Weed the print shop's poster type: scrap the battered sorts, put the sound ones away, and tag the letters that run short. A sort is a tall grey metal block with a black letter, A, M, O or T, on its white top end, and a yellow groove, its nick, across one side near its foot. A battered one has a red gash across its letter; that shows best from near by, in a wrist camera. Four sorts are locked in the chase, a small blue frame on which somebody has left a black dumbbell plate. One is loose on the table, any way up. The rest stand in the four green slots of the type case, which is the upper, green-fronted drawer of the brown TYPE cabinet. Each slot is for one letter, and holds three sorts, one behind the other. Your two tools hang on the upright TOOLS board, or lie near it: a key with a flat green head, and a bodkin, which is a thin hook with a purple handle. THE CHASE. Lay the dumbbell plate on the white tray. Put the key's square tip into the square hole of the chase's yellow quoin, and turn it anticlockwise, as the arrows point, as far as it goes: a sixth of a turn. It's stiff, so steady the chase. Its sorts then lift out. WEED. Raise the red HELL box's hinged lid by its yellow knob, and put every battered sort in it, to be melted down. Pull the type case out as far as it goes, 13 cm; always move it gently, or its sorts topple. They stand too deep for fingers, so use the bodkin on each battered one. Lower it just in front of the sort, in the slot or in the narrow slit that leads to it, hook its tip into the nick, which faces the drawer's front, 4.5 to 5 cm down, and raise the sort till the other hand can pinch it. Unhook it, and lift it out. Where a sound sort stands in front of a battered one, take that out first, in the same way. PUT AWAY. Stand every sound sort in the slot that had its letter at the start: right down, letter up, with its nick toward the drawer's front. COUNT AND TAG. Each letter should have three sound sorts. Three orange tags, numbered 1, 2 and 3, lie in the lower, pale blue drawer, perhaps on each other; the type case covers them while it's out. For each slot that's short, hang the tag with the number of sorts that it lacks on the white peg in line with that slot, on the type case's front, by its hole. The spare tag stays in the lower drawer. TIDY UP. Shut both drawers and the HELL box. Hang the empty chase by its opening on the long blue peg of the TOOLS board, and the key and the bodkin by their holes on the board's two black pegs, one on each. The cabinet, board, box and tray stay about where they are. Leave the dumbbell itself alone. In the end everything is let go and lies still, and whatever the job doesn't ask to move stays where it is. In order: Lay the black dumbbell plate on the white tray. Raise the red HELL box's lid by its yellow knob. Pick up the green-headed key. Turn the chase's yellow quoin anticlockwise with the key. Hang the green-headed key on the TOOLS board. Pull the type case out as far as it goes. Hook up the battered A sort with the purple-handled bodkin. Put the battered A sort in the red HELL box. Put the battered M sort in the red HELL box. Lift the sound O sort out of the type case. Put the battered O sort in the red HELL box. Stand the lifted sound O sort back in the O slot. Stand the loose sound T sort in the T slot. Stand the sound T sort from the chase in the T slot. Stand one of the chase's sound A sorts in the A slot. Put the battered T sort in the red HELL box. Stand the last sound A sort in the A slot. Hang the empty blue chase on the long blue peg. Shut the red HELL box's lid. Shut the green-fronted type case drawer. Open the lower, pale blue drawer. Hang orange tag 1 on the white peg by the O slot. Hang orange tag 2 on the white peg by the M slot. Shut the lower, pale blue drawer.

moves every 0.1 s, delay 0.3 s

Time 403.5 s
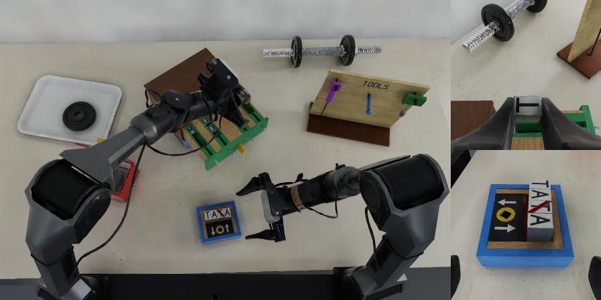C568 R518708293421558483479500598104 L519677362564556552561502421022

hold
hold
L501503499
L502506497499500499490
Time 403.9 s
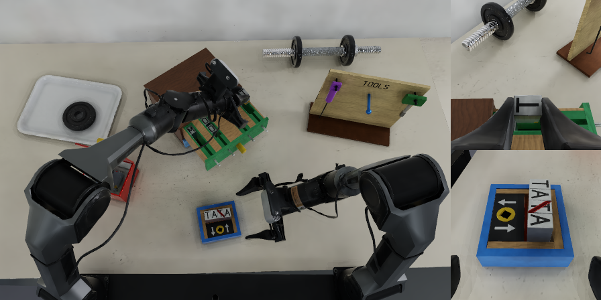C568 R518708293421558483479500598104 L518678362565557551561502421022

L503509497
L503510497
L499507498
L496504499500499500490
L495502498
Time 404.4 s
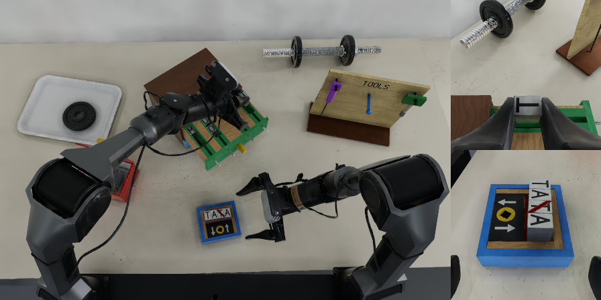C568 R518708293421558483479500598104 L518680361565557551561501421022

L495501497
L496501498
L496500498
L498501498498500503490
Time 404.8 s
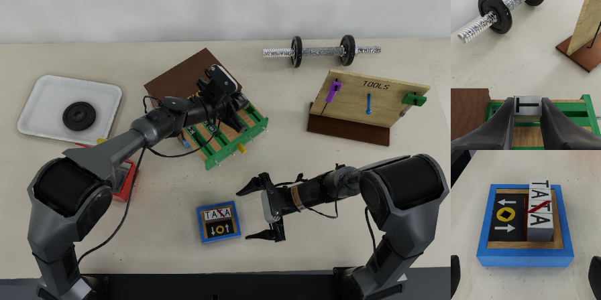C568 R518708293421558483479500598104 L518682361565556551561500421022

L500501497497500505490
L501501498496500506490
L501501500496500507490
L501502502496499508490
